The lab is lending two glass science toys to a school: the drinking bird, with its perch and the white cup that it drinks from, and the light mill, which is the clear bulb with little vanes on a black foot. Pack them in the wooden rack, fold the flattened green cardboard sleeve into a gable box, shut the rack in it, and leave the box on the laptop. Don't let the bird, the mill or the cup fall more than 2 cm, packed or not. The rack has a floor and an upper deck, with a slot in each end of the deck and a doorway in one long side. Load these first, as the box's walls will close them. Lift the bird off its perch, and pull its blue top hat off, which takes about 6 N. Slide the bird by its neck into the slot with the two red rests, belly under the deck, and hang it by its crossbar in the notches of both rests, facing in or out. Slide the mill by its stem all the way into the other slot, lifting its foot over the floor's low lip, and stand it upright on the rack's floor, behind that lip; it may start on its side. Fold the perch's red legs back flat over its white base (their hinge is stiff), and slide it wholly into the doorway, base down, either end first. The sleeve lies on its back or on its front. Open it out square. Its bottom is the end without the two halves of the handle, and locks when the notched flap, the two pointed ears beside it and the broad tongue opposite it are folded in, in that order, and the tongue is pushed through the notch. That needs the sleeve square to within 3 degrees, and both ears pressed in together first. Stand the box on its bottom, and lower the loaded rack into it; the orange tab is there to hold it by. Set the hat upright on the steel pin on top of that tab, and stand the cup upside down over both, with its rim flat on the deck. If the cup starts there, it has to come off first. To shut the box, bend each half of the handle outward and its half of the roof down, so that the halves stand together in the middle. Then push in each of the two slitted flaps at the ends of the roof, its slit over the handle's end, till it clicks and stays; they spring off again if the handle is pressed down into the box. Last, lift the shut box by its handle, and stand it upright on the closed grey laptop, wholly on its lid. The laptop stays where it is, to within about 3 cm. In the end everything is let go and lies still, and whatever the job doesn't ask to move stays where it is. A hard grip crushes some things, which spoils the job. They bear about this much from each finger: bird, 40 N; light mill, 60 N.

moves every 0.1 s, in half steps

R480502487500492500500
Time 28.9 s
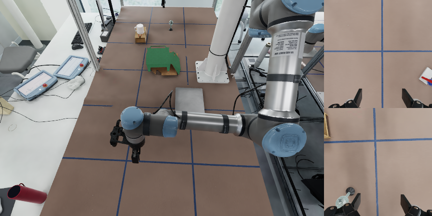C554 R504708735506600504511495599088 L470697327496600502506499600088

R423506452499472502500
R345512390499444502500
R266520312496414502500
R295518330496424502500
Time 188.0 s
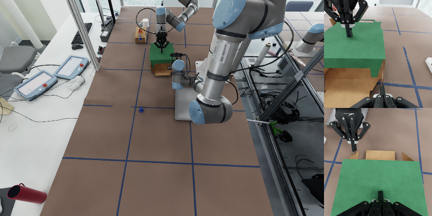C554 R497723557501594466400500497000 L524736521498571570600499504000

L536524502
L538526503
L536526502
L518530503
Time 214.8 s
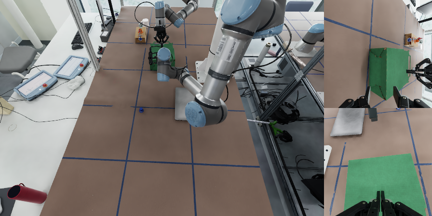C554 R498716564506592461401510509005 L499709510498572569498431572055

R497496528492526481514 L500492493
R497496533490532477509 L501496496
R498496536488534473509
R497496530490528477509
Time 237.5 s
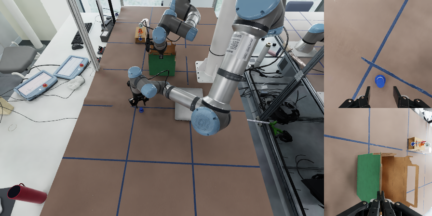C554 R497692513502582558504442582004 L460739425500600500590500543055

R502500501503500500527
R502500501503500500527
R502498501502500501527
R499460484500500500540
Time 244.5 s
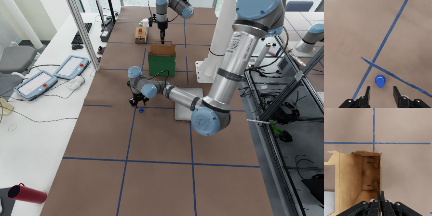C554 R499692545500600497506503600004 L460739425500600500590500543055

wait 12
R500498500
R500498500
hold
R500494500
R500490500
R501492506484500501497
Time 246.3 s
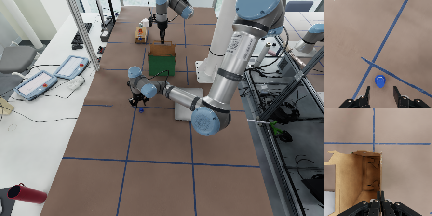C554 R499692545500600497506503600004 L460739425500600500590500543055

R501494508469500501497
R502498514455500503497
R502502517445500503497
R503502520440500502497
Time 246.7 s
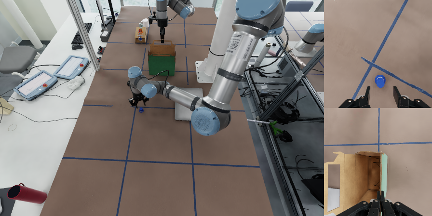C554 R499692546499598481506519598004 L460739425500600500590500543055

R503502520438500503497
R504504521438500503497
R504504521436500504497
R504508521436500504497
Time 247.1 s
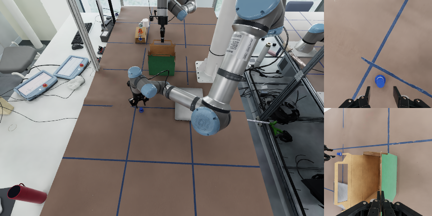C554 R499692548497590456505544590004 L460739425500600500590500543055

R504510521438500503497
R504510521438498503497
R504512521438498503497
R504510518452498501497
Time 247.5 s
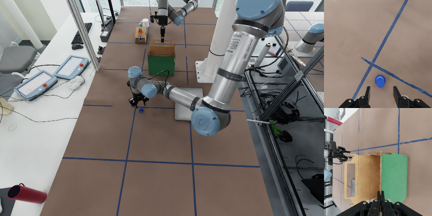C554 R499693549496575434504566575004 L460739425500600500590500543055

R505508514466500502497
R504504511480500500527
R502502507490500500527
R502502504496500499527
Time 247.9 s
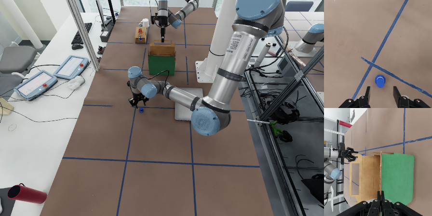C554 R499694551496567426504574567008 L460739425500600500590500543055

R500502503498500499527
R503476520500500500519
R502448537
R503418545500500500510
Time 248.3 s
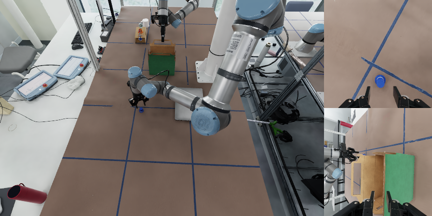C554 R499692553496567426504574567031 L460739425500600500590500543055

R503396550500500500510
R502382547500500500524
R503376542502500501524
R503404530502500501519
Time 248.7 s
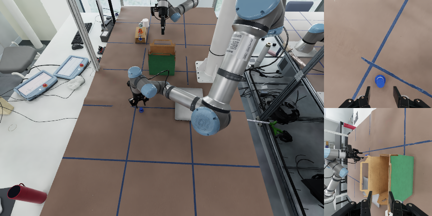C554 R499679558496567425504575566044 L460739425500600500590500543055

R503432520503500500514
R502460511501500498507
R501480506
R502490501
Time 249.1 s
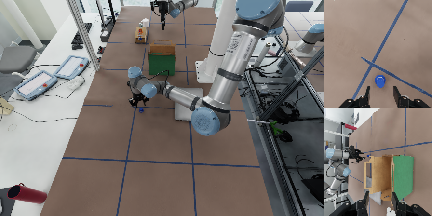C554 R499673560496567426504574567055 L460739425500600500590500543055

R501494498
R501496498
hold
hold
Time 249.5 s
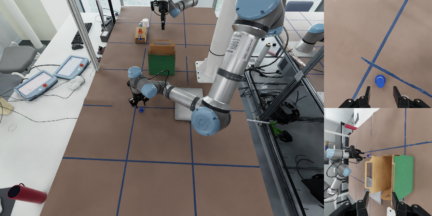C554 R500672560496567426504574567055 L460739425500600500590500543055

hold
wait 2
R492506504503500502500
R472518514506502505500
R441538535516504509500
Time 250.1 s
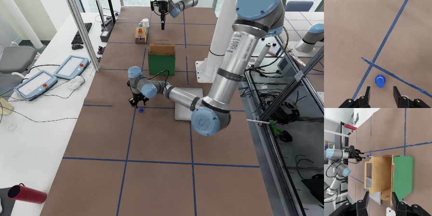C554 R499673561496568427504574568055 L460739425500600500590500543055

R401562561526506512500
R367584592536508515500
R336604627547508518500
R315616664555508517500
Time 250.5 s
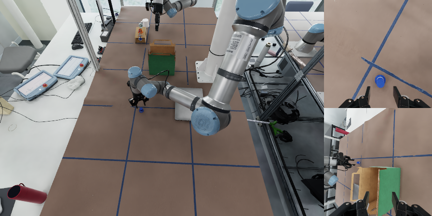C554 R484682570489577436501564577055 L460739425500600500590500543055

R353592637545506514500
R350596665548504509500
R351596693554502506500
R383576660543502503500
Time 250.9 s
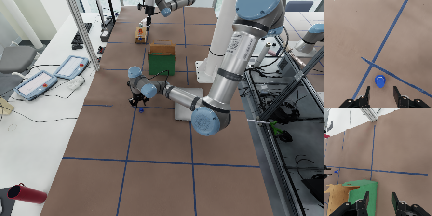C554 R466693589484587454500547588055 L460739425500600500590500543055

R381578693548500499500
R387576718551500496500
R412560679541500496500
R418558704543498490500
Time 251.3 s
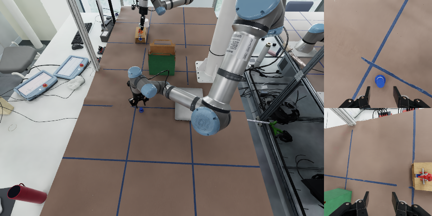C554 R452702612485595472500528596055 L460739425500600500590500543055

R430554718544498485500
R439548732545496481500
R452542735541496479500
R468532714535496477500
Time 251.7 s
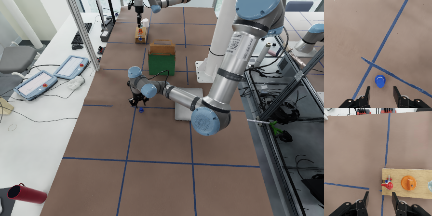C554 R444708639491599489500511599055 L460739425500600500590500543055

R481522681529498479500
R491514634521498483500
R496508588514500488500
R498504552508500493500
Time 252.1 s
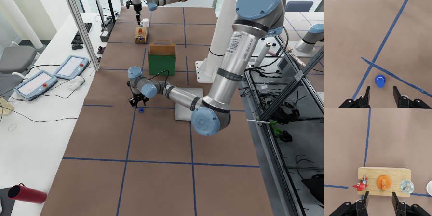C554 R443711656499600499499501600055 L460739425500600500590500543055

R499502527
R499502514
R500500507
R499500504
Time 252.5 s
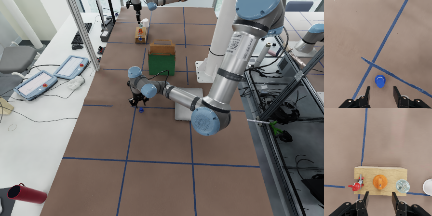C554 R443711659500600500499500600055 L460739425500600500590500543055

hold
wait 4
R498528499
R497588498
R498646496
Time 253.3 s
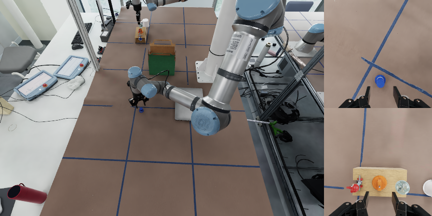C554 R442714659500600500500500600055 L460739425500600500590500543055

R502664497
R506634499
R507592500
R507552500
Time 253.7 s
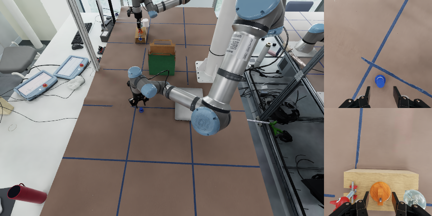C554 R442730659500600500500500600055 L460739425500600500590500543055

R506528502
R504512501
hold
R502494501
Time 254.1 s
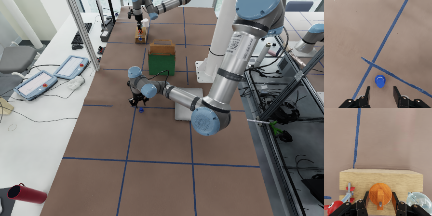C554 R443734659500600500500500600055 L460739425500600500590500543055

R500492500
R500490500
R498490499
R497492500
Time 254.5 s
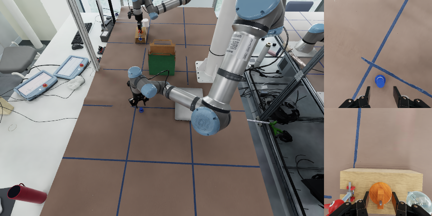C554 R443733659500600500500500600055 L460739425500600500590500543055

R497496500
hold
hold
hold
hold
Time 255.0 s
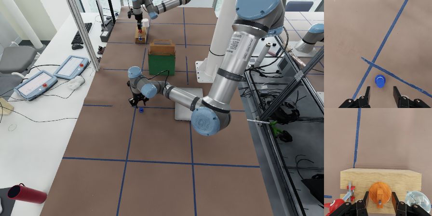C554 R443732659500600500500500600055 L460739425500600500590500543055

R498502499500500500460
R500500500500500500460
R500500500500500500460
hold
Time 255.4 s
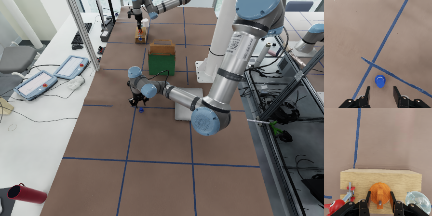C554 R443733659500600500500500600038 L460739425500600500590500543055

R501500498500500500460
R501500498500500500470
R501500498500500500485
R500500500500500500485
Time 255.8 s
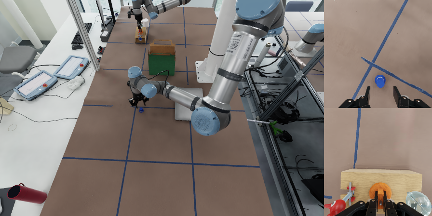C554 R443732659500600500500500600013 L460739425500600500590500543055

R500500500500500500487
R502500501500500500487
R502480501500500500487
R502460501
R502418501
R499378504
